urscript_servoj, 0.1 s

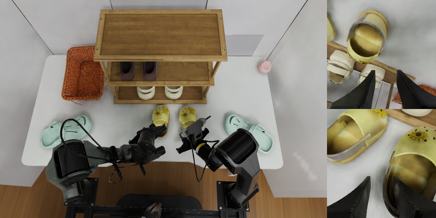R joints 40 111 -12 3 -52 3, 246 -107 36, 57 46 -68, 61 -79 -3, 31. L joints -69 104 -47 63 42 34, 249 51 97, 63 4 -77, -39 88 -27, 33. Camera -25 -31 1021, 37 2 -93, 4 -100 -1
servoj([0.6958, 1.9444, -0.2099, 0.0456, -0.9132, 0.0477]) # right
rq_move(175) # right
servoj([-1.2017, 1.8231, -0.8287, 1.1037, 0.7402, 0.5982]) # left
rq_move(171) # left

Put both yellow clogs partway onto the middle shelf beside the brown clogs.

rq_move(172) # right
servoj([-1.2398, 1.8583, -0.8201, 1.1562, 0.7816, 0.7222]) # left
rq_move(169) # left
